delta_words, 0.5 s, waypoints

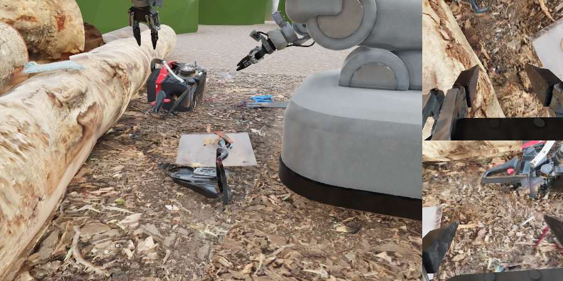R 97 226 1441, -81 58 8, 9 -2 100, 101. L -203 120 1234, 0 95 31, 88 15 -46, 57. Camera 444, 0 34 94, 100 0 0

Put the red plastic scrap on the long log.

L right 121 down 82 near 34 tipnear 7 cw 33 tipleft 5 open 1
